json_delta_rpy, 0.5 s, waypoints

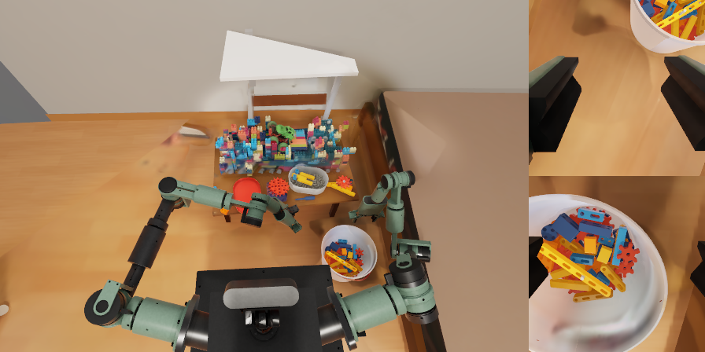R 403 -463 4, -2 1 -100, 0 -100 -1, 75. L 371 -141 113, 12 -42 -90, -93 -38 5, 48. Camera -130 -16 1263, 54 0 -84, -5 -100 -2

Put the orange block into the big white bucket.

{"right": {"position": {"x": 0.0, "y": 0.3, "z": -0.1}, "rotation": {"roll": 0.0, "pitch": 0.0, "yaw": 0.1}}, "left": {"position": {"x": 65.0, "y": 183.1, "z": -1.4}, "rotation": {"roll": 10.1, "pitch": 2.8, "yaw": 27.9}}}
